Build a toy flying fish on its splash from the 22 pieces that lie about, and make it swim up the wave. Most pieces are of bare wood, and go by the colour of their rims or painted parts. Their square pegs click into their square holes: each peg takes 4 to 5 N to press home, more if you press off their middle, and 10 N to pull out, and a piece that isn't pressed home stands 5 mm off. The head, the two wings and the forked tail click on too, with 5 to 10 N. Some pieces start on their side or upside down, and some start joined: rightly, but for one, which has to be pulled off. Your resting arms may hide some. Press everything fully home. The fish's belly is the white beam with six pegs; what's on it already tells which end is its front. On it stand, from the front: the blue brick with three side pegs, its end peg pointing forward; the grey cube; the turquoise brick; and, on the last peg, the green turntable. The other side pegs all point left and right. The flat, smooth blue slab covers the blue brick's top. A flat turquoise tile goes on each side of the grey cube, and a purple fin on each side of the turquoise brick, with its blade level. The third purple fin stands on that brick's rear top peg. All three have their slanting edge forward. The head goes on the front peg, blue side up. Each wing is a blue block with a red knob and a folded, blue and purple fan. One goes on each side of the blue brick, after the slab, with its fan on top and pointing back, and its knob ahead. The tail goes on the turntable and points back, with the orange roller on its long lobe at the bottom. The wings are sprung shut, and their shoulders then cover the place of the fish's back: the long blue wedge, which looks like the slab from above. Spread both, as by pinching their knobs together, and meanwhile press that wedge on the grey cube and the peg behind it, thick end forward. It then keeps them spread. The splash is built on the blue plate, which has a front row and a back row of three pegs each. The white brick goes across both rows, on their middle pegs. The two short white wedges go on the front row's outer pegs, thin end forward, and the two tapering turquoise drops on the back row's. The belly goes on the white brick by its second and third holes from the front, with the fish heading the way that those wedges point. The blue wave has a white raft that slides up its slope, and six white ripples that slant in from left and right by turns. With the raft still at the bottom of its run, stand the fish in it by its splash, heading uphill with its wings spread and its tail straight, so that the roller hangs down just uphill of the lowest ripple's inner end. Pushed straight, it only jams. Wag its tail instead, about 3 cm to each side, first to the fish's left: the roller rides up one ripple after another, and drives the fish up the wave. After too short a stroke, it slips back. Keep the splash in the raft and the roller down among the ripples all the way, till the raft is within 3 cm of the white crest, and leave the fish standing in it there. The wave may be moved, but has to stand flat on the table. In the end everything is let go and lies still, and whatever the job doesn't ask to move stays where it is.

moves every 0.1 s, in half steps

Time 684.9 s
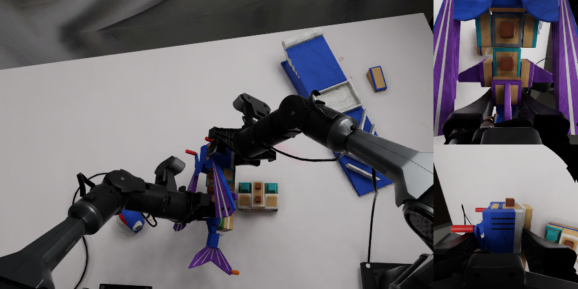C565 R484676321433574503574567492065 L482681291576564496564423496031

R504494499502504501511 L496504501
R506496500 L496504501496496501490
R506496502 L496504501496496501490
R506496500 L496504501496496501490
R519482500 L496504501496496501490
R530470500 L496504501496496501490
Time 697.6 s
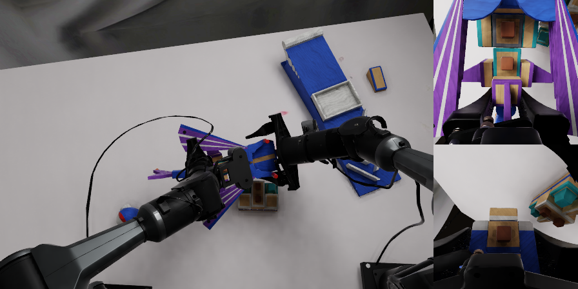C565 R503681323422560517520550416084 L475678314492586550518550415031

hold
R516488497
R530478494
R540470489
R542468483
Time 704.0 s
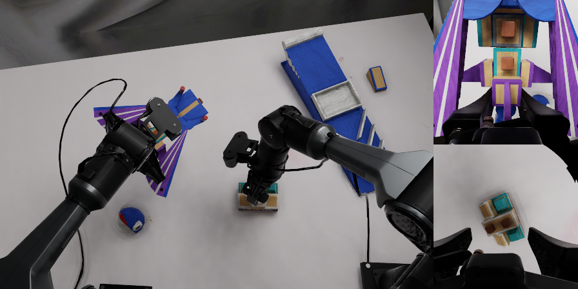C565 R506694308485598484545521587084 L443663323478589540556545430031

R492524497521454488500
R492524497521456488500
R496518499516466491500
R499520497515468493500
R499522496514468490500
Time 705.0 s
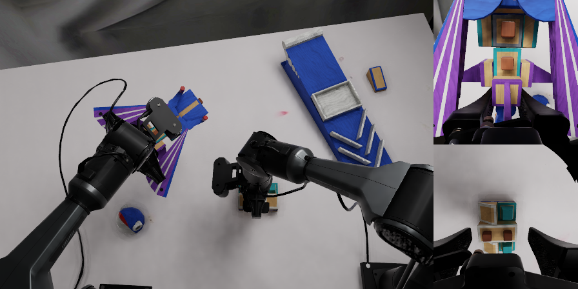C565 R503698308497600501508499600084 L443663323478589540556545430031

R508514496501494496500
R508512496
R506512494
R506512494
R508512494
R508512494
R508512494
R508512494
R508512494
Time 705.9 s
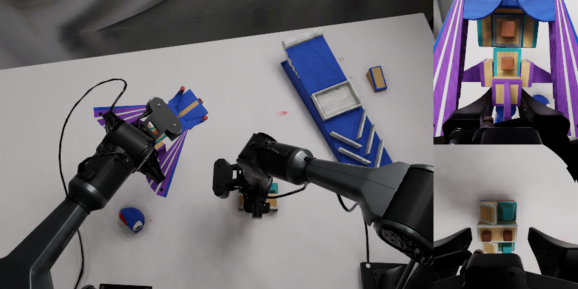C565 R503699308498600501507499600084 L443663323478589540556545430031

R506510496
R503506499
hold
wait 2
R500512494497498497500
R502524488494496494500
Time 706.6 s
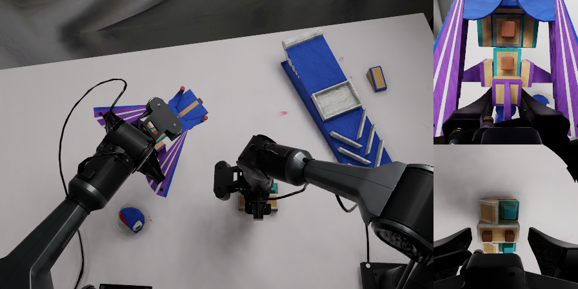C565 R504701307499600500506500600084 L443663323478589540556545430031

R501534490496498494500
R500534494
R499524497
R501520498
R500518500
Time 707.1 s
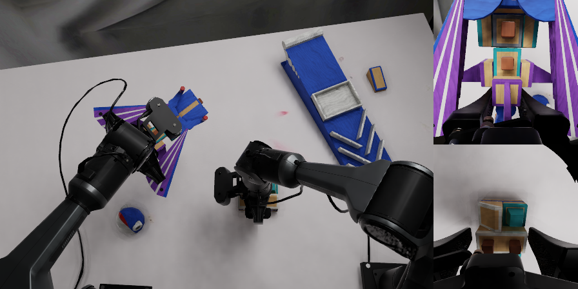C565 R504706306501600499505501600084 L443663323478589540556545430031

R500520500
R500514500
R501514498
R503514499
R503514499
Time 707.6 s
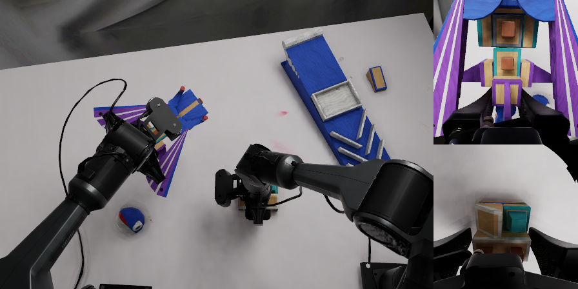C565 R504709306501600499504501600084 L443663323478589540556545430031

R503512499
R500508500
R500504500
hold
hold
hold
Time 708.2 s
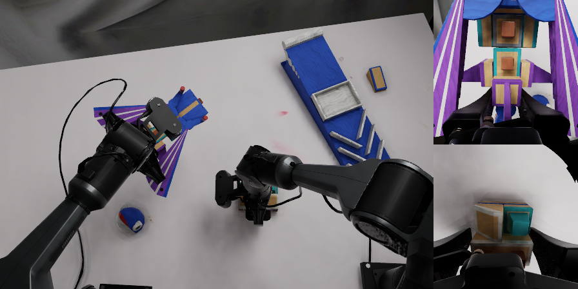C565 R504711306501600499504501600084 L443663323478589540556545430031

R500500500500502500460
R500500500500500500460
R500500500500500500460
R502500501498500499460
R503500499498500499460
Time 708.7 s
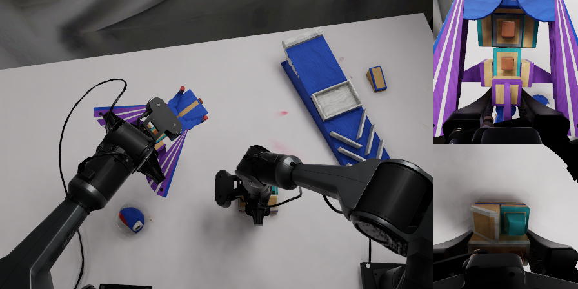C565 R504711306501600499505501600063 L443663323478589540556545430031

R501500498498500499460
R500484500 L483498500501494498490
R500470500 L466498499499486497490
R499458502 L441498494499476496490
R497446501 L422498492498470493490
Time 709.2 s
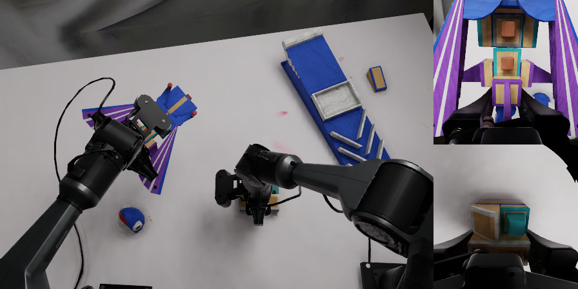C565 R505709306503600498505502600063 L436661323477589539563544436031

R495452502 L441500492498476495490
R492464504503510503490 L455502490497482497490
R490476503501518503490 L463504491497486497490
R484480503501534503490 L477506494497492497490
R481480506501542503490 L487506495
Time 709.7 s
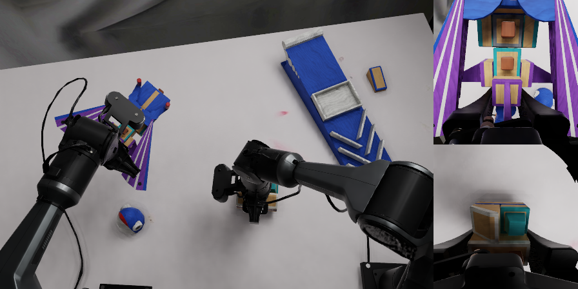C565 R504705306502600499513501599063 L427660323475590535572542444031

R481484506501548503490 L497508497
R483490505501550503490 L501506496
R483492505500550500490 L501506496
R482490504500550500490 L501506496
R481490506500550500490 L501506496
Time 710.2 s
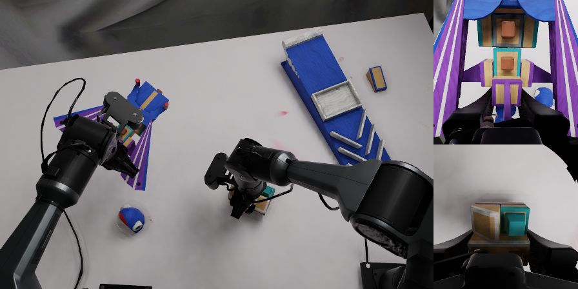C565 R500705307501600499549500587063 L427661323475590535572542444031

R483490505500550500490 L501506496
R483490505500550500490 L499506496
R483490505500550500490 L499506497
R483488505500550500490 L501504498
R483488505500550500490
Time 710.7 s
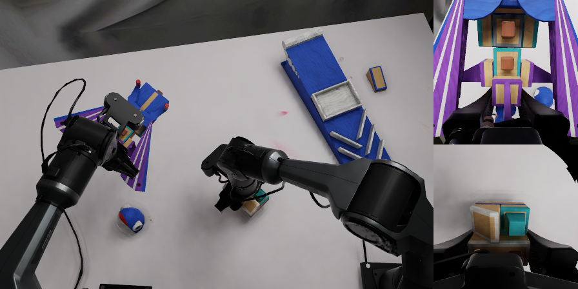C565 R497705308501600499573500568063 L427661322475590534572541444031

R483488505500550500490
R483490505499550502490
R483490505499550502490
R483490505499550502490
R482488502500552500490
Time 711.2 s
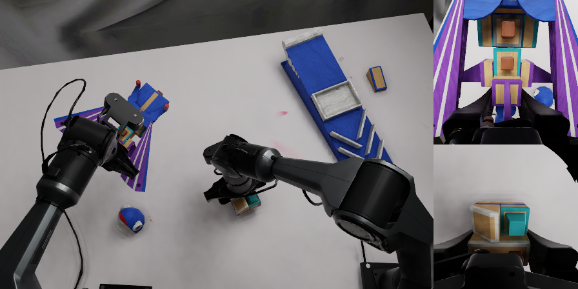C565 R494705309501600500593499536063 L427661322475591534572541444031

R482488502500552500490
R483488500499552502490
R482488502499550502490
R482488502499550502490
R482490502497550501490
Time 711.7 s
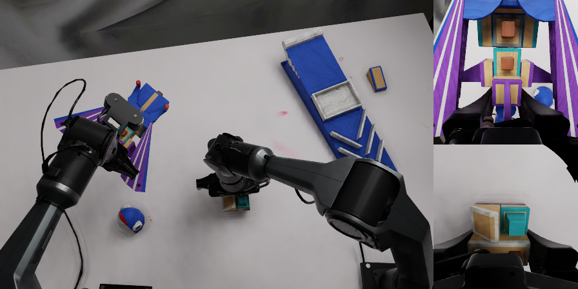C565 R491705310501600501600499505063 L427661322475591534572541444031

R483490500497552501490
R483488500497552501490
R483488500497552501490
R481488500497550501490
R481488500497550501490
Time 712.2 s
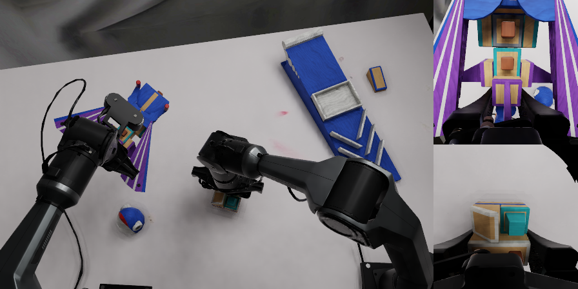C565 R487705311501600501594499467063 L427661322475591534572541444031

R482488498497552501490
R484488498497552501490
R484488498497552501490
R484488498497550501490
R483488500497550501490
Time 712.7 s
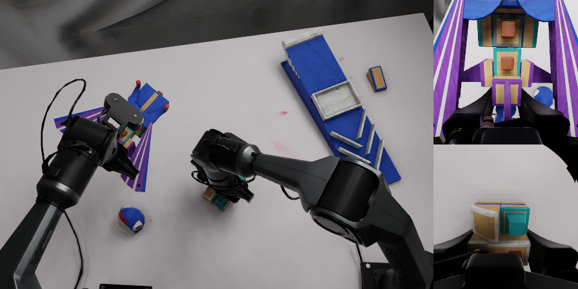C565 R484705312501600501577500436063 L427661322475591534572541444031

R484492498497550501490
R484494498497552501490
R488494498497536501490
R492496497497520501490
R495500496498508499490
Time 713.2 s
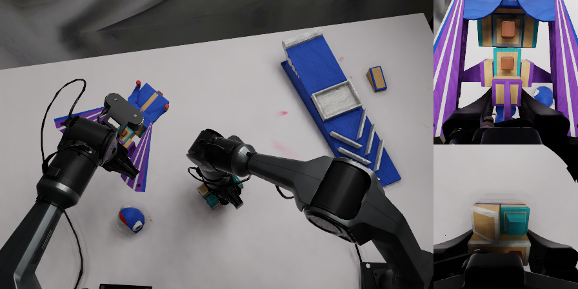C565 R482706313502600501558500419063 L427661322475591534572541444031

R495504496
R495504496
R494498498
R494492500
R494492500
